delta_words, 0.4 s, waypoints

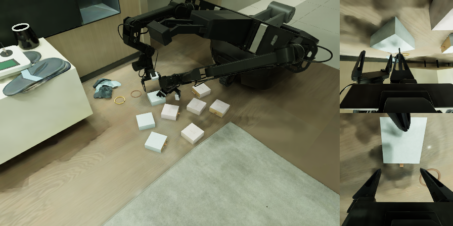R -115 896 1078, 14 94 -30, -92 1 -39, 100. L -78 884 996, -61 76 19, -29 1 -96, 0. Camera 948, 0 73 69, 100 0 0

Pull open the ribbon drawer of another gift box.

R left 1 down 9 near 4 tipnear 1 close 39 L down 5 tipaway 0
